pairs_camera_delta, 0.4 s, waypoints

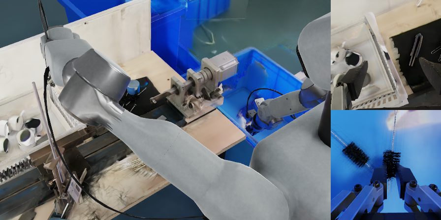R 391 118 1833, -5 41 91, 94 -28 18, 15. L -316 -84 1279, -18 29 94, 96 -17 24, 74. Camera 1077, 0 -69 -72

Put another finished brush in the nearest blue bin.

R: position x=+2 y=+5 z=+5 rotation rx=+0.1 ry=+0.2 rz=+0.2 grip=-15 | L: position x=+0 y=+0 z=+0 grip=+1
